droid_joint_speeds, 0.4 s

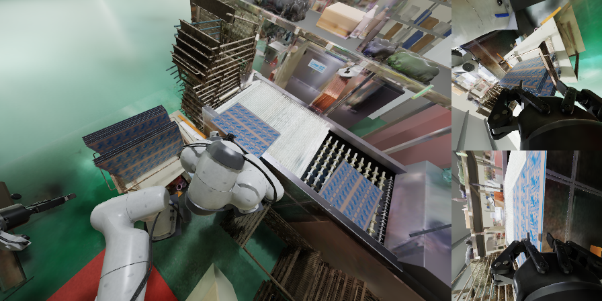R joints -67 -41 106 -159 -43 144 50, 369 -286 287, 35 -83 -42, -23 36 -90, 47. L joints 6 -71 77 -142 24 98 49, 125 578 434, 49 -47 -73, 16 88 -45, 87. Camera -105 0 1104, 42 -22 -88, -25 -96 12

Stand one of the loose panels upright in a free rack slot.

[-0.01, -0.01, 0.01, 0.01, 0.00, 0.00, 0.00, 1.00, 0.01, -0.01, 0.00, -0.01, 0.00, 0.00, 0.01, 0.00]
